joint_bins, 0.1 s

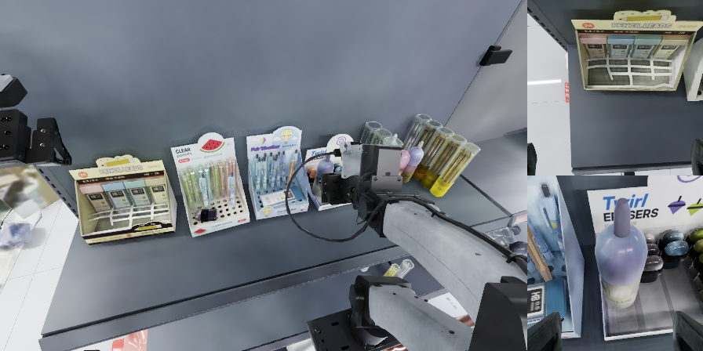R joints -17 52 21 -3 -10 -6, 292 -287 125, 83 -7 -55, -9 -100 -2, 70. L joints 12 77 98 -83 6 12, 281 272 317, 49 0 -87, -2 -100 -1, 98. Camera -83 -4 562, 70 -18 -69, -25 -97 0

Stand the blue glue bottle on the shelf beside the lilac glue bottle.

128 128 128 129 128 128 182 128 128 128 128 128 128 255
